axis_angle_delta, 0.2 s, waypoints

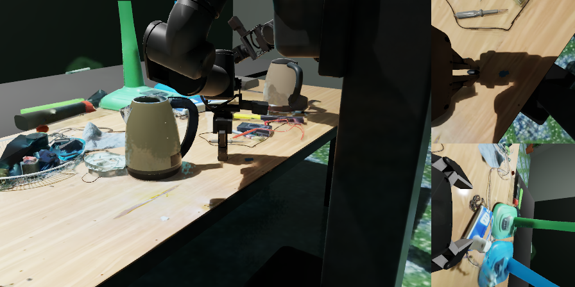R 469 -329 195, 81 20 -56, 25 -97 1, 107. L 180 59 13, 0 0 -100, -54 84 1, 13. Camera -443 951 436, 55 -76 -33, -81 -59 0

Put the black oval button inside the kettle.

left position: 0.0 0.0 3.1; rotation: -0.17 0.17 -0.97 0.5; gripper: 0.0
